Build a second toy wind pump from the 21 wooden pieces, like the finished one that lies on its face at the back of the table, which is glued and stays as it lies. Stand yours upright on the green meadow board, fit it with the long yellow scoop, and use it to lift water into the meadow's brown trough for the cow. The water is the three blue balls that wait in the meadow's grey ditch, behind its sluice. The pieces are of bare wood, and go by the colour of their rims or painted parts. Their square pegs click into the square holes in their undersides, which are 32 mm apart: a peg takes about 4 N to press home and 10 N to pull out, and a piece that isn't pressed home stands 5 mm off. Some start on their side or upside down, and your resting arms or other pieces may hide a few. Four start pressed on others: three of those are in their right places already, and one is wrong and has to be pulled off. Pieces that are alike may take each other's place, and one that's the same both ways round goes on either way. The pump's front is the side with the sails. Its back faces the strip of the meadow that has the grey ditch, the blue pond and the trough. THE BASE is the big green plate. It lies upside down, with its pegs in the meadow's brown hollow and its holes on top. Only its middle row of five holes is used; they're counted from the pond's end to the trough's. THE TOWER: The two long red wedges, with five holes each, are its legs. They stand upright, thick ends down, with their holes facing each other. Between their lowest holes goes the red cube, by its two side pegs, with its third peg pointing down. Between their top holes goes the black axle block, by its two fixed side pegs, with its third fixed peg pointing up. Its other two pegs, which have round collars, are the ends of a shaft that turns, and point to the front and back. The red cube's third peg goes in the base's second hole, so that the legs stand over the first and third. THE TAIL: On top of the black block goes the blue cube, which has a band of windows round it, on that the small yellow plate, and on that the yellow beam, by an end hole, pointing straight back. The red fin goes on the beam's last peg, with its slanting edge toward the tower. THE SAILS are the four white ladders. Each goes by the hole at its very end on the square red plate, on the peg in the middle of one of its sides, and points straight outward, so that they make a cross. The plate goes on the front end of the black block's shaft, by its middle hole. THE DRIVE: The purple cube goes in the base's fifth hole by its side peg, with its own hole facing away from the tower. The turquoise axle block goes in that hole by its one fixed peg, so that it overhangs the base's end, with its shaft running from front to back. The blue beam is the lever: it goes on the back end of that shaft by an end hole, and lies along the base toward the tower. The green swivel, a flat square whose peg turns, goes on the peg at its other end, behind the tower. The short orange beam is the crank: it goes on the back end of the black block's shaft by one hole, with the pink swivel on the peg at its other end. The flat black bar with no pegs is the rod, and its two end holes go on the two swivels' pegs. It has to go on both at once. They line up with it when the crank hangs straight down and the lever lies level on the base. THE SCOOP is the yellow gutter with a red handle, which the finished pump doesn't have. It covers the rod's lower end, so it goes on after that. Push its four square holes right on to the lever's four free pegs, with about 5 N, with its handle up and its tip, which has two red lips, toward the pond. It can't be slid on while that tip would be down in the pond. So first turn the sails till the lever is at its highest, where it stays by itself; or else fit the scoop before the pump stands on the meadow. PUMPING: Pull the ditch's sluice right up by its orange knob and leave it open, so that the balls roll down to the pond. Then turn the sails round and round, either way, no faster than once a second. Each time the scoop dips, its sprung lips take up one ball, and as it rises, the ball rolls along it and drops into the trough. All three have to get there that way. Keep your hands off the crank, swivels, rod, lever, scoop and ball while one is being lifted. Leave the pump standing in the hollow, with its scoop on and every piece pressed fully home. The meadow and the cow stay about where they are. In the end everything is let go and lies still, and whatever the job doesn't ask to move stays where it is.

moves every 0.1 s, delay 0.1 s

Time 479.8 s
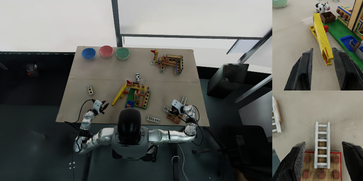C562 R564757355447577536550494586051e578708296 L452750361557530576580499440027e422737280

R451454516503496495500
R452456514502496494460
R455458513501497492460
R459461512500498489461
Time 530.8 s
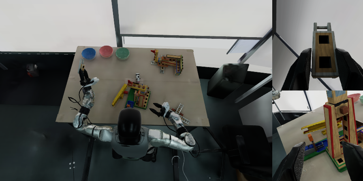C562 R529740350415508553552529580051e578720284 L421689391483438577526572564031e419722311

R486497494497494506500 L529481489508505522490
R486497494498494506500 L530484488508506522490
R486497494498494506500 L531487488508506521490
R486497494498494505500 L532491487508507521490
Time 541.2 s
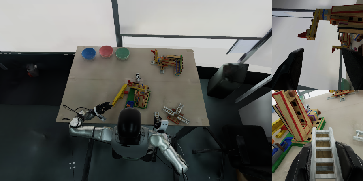C562 R544752335493522597596526501031e563719254 L461737351588477543524597503052e417715304

R532515493496520491490 L490507505479493490500
R532517493495520492490e493506495 L490507505479493490500
R532517492495519492490e495508497 L490507504479493490500
R532518492495519492490 L489507504479493491500
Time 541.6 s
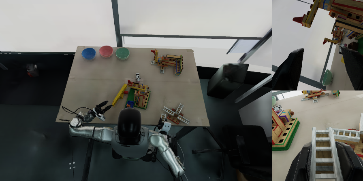C562 R556756333519525595596516476031e559722252 L459739353582479554535592482052e417715303

R533518492495520492490 L489508504479493491500
R532519494494519492490 L492506502486495494500
R530518494494517493490 L494504501493497497500
R524515495495513494490 L497503499497499499500
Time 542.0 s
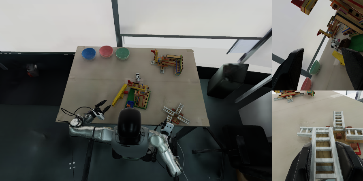C562 R567761332542526587589507455031e558727253 L456740354577483561543585469052e417715303

R517514499496509496490 L497503499
R512513502497505498490 L498503499
R510512503498503499490 L499503499
R509512501497503500490 L499502499
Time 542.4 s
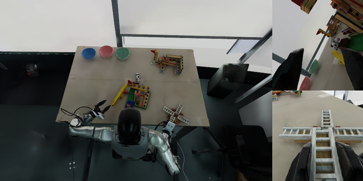C562 R572765334550525583586502448031e557732255 L456741354577484561543585468052e417715303

R507510500498503500490
R505509500498502500490
R505508500
R505508501498502499490
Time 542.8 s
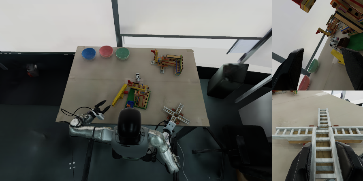C562 R574767335552525582584502446031e558734256 L456741354577484562543584468052e417715303

R505507500498502499490
R503506498
R502505496
R501503497
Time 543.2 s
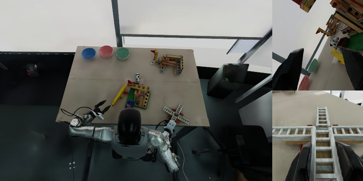C562 R575768336552526581584501446031e558736257 L456741354577485562543584468052e417715303

R500502497
R500502497
R500502497
R500502497
R500501498
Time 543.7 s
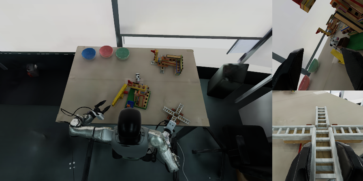C562 R575769336553526581584500445031e558735257 L456741354577485562543584468052e417715303

hold
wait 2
R500503499
R501505498
R502506499
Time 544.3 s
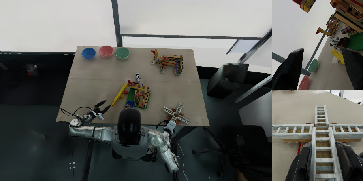C562 R576770335553527580583500444031e558736257 L456741354577485562543584468052e417715303

R502504502
R501502503
R501501503
R501501502
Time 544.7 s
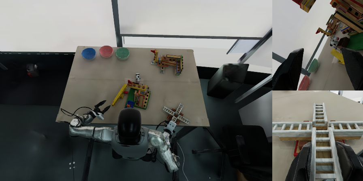C562 R576771335553527580583500445031e557736258 L456741354577485562543584468052e417715303

R501501502
hold
R500501501
hold
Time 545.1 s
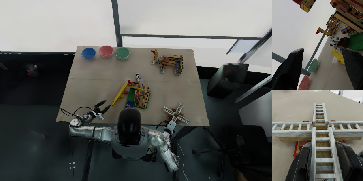C562 R576771335553527580583500445031e557737258 L456741354577485562543584468052e417715303

R500502501
hold
R500502500
R500503499
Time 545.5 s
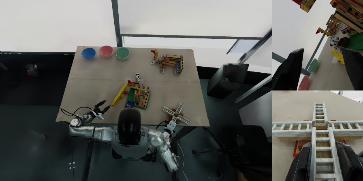C562 R577771336553526580583501445031e557737258 L456741354577485562543584468052e417715303

R500503499
R499504499
R499505498
R499506498
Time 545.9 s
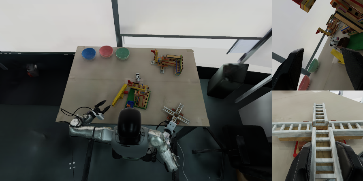C562 R577772336553525581583502444031e557737258 L456741354577485562543584468052e417715303

R500507498
R500506498
R500505497
R499502499
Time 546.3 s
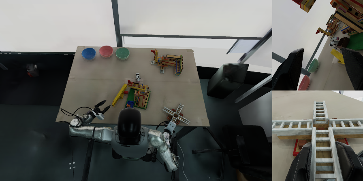C562 R576773335553526581583501445031e557738258 L456741354577485562543584468052e417715303

R499502499
R500502499
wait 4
R499502499498500500490
R499503498497499501490
R499505498
R500507498
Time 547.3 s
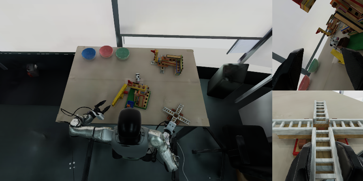C562 R576773335552527581584500446031e557738258 L456741354577485562543584468052e417715303

R500509497497501501490
R500511496496501501490
R500511496496501501490
R500512496496501501490
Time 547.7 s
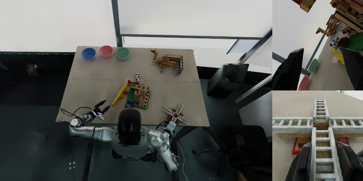C562 R576774335552527581584500446031e557738258 L456741354577485562543584468052e417715303

R500513495495501502490
R500514494494500501490
R499516494493500502490
R500519492492501502490
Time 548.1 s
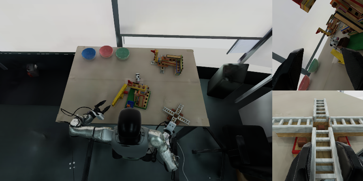C562 R576774335552527581584501445031e557738258 L456741354577485562543584468052e417715303

R500520492491501502490
R500500500500500500490
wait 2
R500503498
R500504498499500501523
R500504498498500501523
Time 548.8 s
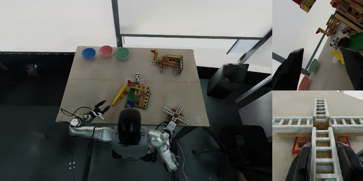C562 R576775335552527581584500445034e556738258 L456741354577485562543584468052e417715303

R500503498499501500519
R501496502
R500496503
R500496503
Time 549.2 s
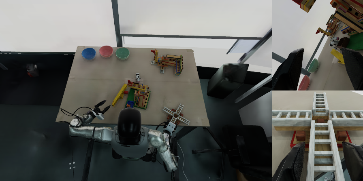C562 R576776334552529580584500445052e556738258 L456741354577485562543584468052e417715303

R500498501
R496487495
R492476490501499500500
R481473495500491499500
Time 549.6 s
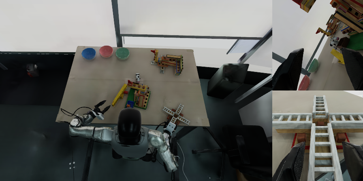C562 R575773332553529580584500445052e557736257 L456741354577485562543584468052e417715303

R473475504500484498500
R469481512499480498500
R469486515498479498500
R470490517497478498500
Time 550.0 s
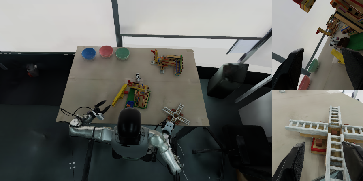C562 R565765336535528589593497464052e561729256 L456741354577485562543584468052e417715303

R471493517497478498500
R473494517497479498500
R474495517496480498500
R476496516495480498500
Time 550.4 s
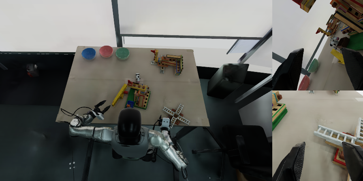C562 R555762343510531595599492492052e567725262 L456741354577485562543584468052e417715303

R477497515495479498500
R479499513495480497500
R480500512495480496500
R483503510494481495500
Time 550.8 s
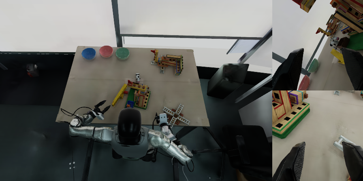C562 R547761348486536592598489519052e573722270 L456741354577485562543584468052e417715303

R485504509493481495500
R489507508493482494500
R491508507493482493500
R494509505492482492500
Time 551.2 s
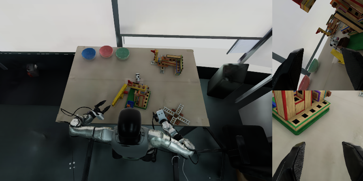C562 R541763351467545583588484544052e577719278 L456741354577485562543584468052e417715303

R495510504491482492500
R499509504490483491500
R502508504490484491500
R507507503489486489500
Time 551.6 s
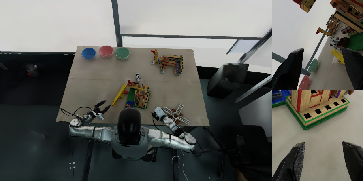C562 R539766352454557568573482566052e578715285 L456741354577485562543584468052e417715303

R511505504489487489500
R517502504488488488500
R522500504487489487500
R529497503486491486500
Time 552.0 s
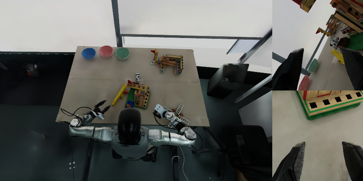C562 R542766353451572549558484580052e579712291 L456741354577485562543584468052e417715303

R533496504486493485500
R540494503485496484500
R544492503484499484500
R545492500484504485500
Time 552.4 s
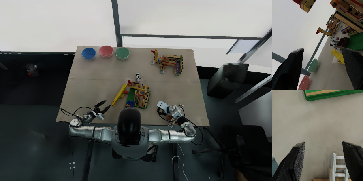C562 R552765352460587530547491588052e578710296 L456741354577485562543584468052e417715303

R542492501487507487500
R536493500489507490500
R525494502494506494500
R517500503497505496500
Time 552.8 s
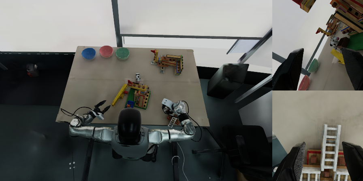C562 R563764351472594517550499587052e578710299 L456741354577485562543584468052e417715303

R512505505499504497500
R510505507500503497500
R509504507501503497500
R508502507501503498500
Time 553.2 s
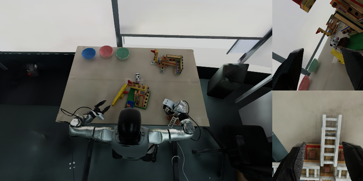C562 R566768350475596514552501586052e578712301 L456741354577485562543584468052e417715303

R508501507501503498500
R508501507501502498500
R508501507501502498500
R506499507502502498500
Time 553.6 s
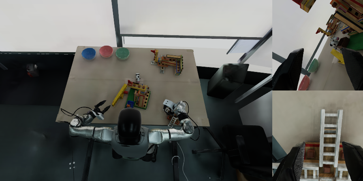C562 R567771350476596512553503585052e578714302 L456741354577485562543584468052e417715303

R505496507503502499500
R503494508503502499500
R503494507503502500500
R503493508503502500500
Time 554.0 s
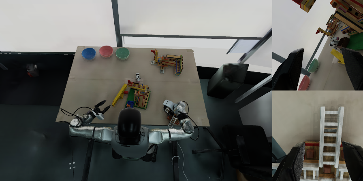C562 R567771350477597511553503585052e578714302 L456741354577485562543584468052e417715303

R503493507503502500500
R502494506
R501496504
R501497503
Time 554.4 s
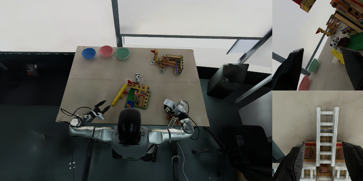C562 R568770352477597513554501584052e578714302 L456741354577485562543584468052e417715303

R501498502
hold
hold
hold
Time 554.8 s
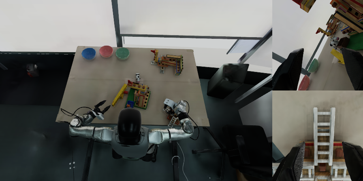C562 R568770352478596514554500584052e578715302 L456741354577485562543584468052e417715303

R499511501
R498523502
R498527501
R500525500
R500519499
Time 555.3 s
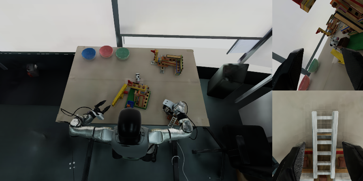C562 R567777353477596515555500584052e577718303 L456741354577485562543584468052e417715303

R500516499
R500510498
R500506498
R500504498499499499460
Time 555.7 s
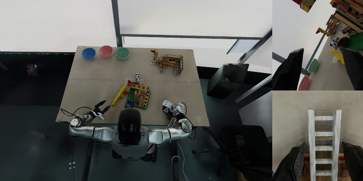C562 R567780353477596515555500583052e577721304 L456741354577485562543584468052e417715303

R499504498499499499460
R499503498499499499461
R499503498500499499469
R499503498500499500469
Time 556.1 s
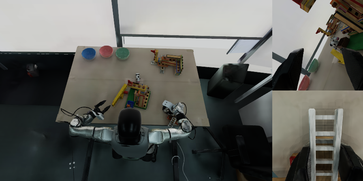C562 R568780353478596515555500584031e577721304 L456741354577485562543584468052e417715303

R499502498500499500469
R499497498
R499491498
R499482498
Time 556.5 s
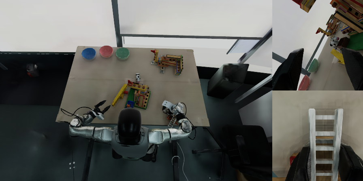C562 R568780353479597515554499584031e577720304 L456741354577485562543584468052e417715303

R500475500
R498481502
R498490502
R499495502
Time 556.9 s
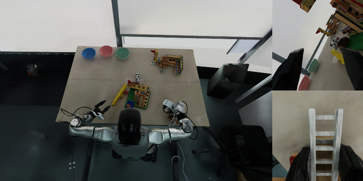C562 R568774353479597514554499584031e577717303 L456741354577485562543584468053e417715303

R499496502
R499496502
R500496502
R500497502
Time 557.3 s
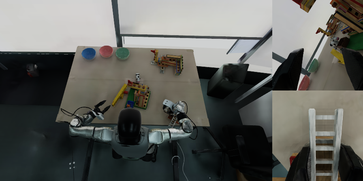C562 R568774353479597514554499584031e577717303 L456741354577485562543584468053e417715303

R500498501
hold
hold
hold
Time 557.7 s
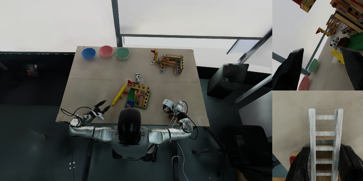C562 R568773353479597515554499584031e578716303 L456741354577485562543584468053e417715303

hold
R495488502503499507490 L506500502501499502529
R489477504506497514490 L512500504502499504529
R485469506509495519490 L518500506503498505516
R482466508510495521490 L521500508504498506500
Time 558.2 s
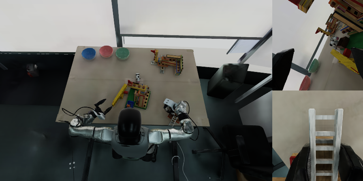C562 R565767354467592519552501585031e578715301 L459741355577487562540587470081e417714303

R482465509510495522490 L524500509505498506500
R482464509510495522490 L526499509505498507500
R484465508510495522490 L527499509505498507500
R484466508510496521490 L528499509505498507500
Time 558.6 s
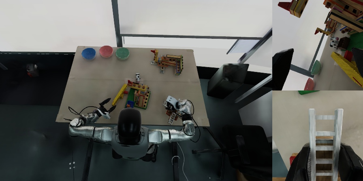C562 R560756357444578527547503588031e578713299 L467742357577490564532591475081e417714303

R485468508511496521490 L528498510505497507500
R484471507510495522490 L528498510506497507500
R485474507510495522490 L528498509506498507500
R485475507510496522490 L528498509506498508500
